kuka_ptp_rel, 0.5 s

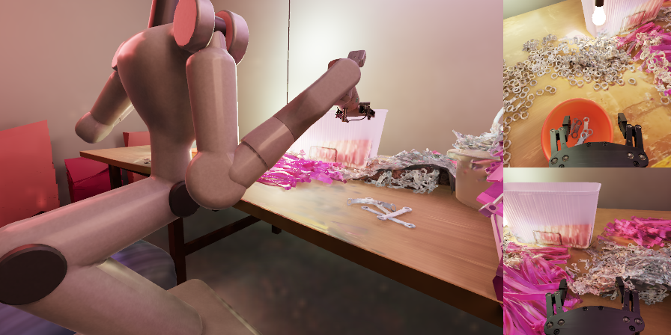R joints -4 10 33 -127 -3 50 52, 461 -310 244, 92 28 -27, 30 -95 2, 70. L joints 25 44 -56 -118 -21 56 -64, 360 432 238, 77 -30 -56, -37 -93 -1, 70. Camera -311 -681 244, 66 72 -20, 74 -67 0

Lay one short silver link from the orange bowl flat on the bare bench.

L: PTP_REL {A1 -4.74, A2 14.54, A3 17.63, A4 17.90, A5 -4.33, A6 -11.07, A7 1.88}
L: GRIP(22.5)
